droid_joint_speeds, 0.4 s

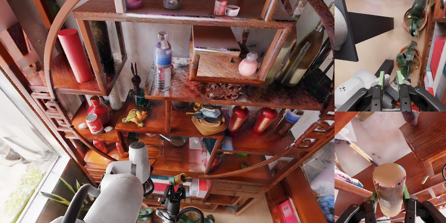R joints -45 -75 136 -131 -61 110 30, 343 24 115, 89 -10 43, -15 85 51, 50. L joints 25 -26 -45 -163 -30 123 -82, 254 209 115, -30 -5 -95, 95 1 -30, 28. Camera -57 65 1099, 69 5 -72, 8 -100 2

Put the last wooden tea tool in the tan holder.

[0.43, 0.30, -0.74, -0.47, -0.70, 0.27, -0.23, 0.88, 0.03, 0.01, 0.03, -0.02, -0.01, 0.03, 0.05, 0.69]
